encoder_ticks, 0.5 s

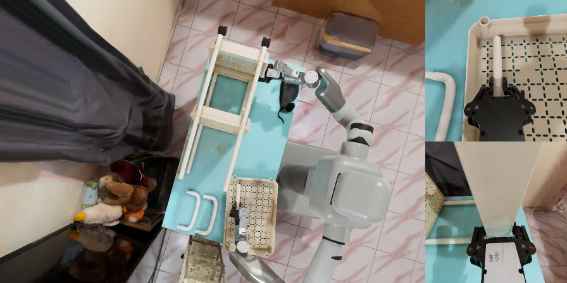R joints -17 19 37 -117 16 42 28, 434 -445 164, 93 -1 -37, -1 -100 0, 48. L joints -47 77 80 -102 -36 1 -41, 350 211 38, 20 -68 -71, -98 -19 -9, 18. Camera 532 -1 1648, 2 -4 -100, -96 -26 -1
1850,2260,2472,713,2236,2521,2363,48,1508,2923,2956,882,1637,2062,1580,18

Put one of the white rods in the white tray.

1850,2260,2472,713,2236,2521,2363,4,1517,2910,2962,899,1644,2050,1589,8
